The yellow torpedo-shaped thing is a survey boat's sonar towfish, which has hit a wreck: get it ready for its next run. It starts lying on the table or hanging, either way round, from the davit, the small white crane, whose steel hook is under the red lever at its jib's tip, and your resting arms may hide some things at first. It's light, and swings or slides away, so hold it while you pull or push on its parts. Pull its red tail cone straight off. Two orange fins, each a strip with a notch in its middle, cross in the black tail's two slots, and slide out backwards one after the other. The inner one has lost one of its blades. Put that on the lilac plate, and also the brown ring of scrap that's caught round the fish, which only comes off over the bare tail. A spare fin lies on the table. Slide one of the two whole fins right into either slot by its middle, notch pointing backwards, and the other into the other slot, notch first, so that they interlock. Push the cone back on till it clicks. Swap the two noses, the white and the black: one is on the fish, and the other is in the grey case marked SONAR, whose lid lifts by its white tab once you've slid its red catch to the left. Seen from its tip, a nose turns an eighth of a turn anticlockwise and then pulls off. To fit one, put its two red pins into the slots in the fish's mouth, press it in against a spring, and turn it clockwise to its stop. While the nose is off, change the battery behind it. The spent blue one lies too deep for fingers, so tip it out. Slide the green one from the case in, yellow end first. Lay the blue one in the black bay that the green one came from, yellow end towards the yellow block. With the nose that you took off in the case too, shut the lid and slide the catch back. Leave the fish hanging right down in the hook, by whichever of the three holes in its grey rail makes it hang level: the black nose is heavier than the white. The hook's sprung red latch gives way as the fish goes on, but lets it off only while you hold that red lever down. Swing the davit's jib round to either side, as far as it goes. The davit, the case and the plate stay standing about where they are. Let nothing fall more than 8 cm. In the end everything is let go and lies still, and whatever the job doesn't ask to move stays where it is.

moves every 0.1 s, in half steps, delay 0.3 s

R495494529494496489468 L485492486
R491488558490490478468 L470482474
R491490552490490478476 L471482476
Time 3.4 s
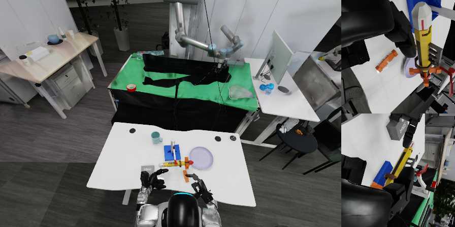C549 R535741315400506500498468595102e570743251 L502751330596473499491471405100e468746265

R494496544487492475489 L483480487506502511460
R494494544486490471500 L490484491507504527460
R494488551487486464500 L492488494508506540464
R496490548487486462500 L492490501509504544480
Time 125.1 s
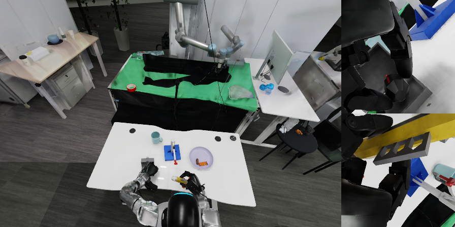C549 R527753327409541505499485599027e565748259 L472786351470588537416495445033e451723301

L495504498
L497504497
L496504495
L497504497
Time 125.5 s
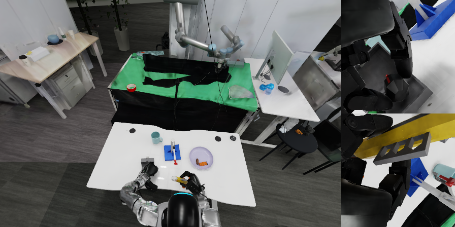C549 R527753327409541505499485599027e565748259 L472786351470588537417495445033e451723301

L497504497
L497504497
L499502496
L501502496
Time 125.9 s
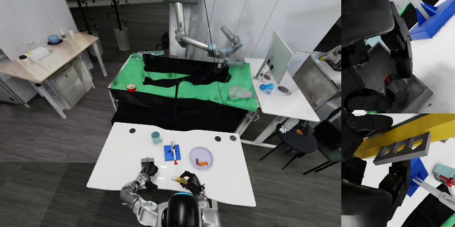C549 R527753327409541505499485599027e565748259 L472786351470588537417495444033e450723301

L501502496
L499502496
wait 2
L505482490
L512464481
L532450476501488497490
L554440483508474497490
L573448485509466497490
L580456487512462498490
L566468494512474498490
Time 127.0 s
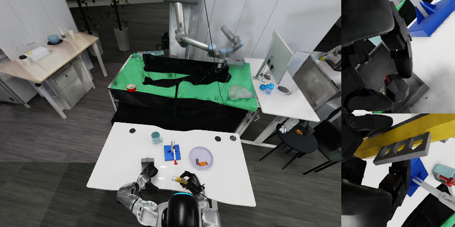C549 R527753327409541505499485599027e565748259 L473783345466589530421490440033e448721299

L559482492513472500490
L556490495513470500490
L559490499514476497490
L532500506513474502490
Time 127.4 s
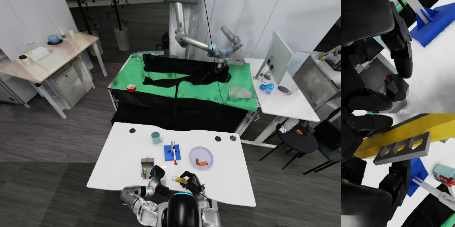C549 R527753327409541505499485599027e565748259 L485780340458589520437488424033e454727301

L522508509513476502490
L522510509513478500490
L513502512512486498490e525526487
L509500514512494498490e512522481
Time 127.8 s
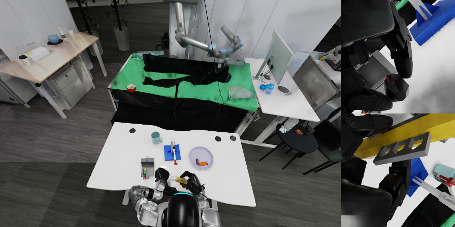C549 R527753327409541505499485599027e565748259 L493782338455588515448488415033e462733303

L511498519512500498490
L514496523514502497490
L514498521511504496490
L512496517511504496490
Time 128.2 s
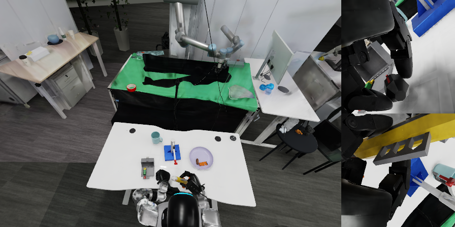C549 R527753327409541505499485599027e565748259 L493786336453587511457487411033e466738301

L512498515509502495490
L513500512509502495490
L512498511507502495517
L511496507504504499517
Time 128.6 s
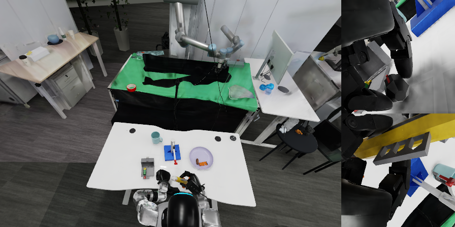C549 R527753327409541505499485599027e565748259 L494788338453587514456490411033e467739299

L512496504501504497514
L513494506505504496508e504506492
L515494505505504496507e504506492
L513492506506504498506
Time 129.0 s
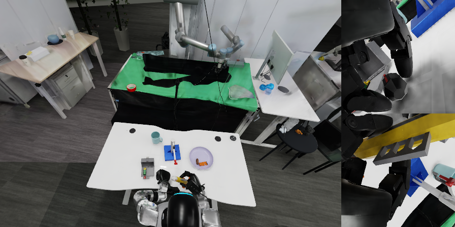C549 R527753327409541505499485599027e565748259 L494789338453587514456491411036e468740298

L513492506504504499506
L513492506504504499506
L513492506504504499506
L511492507504504499505
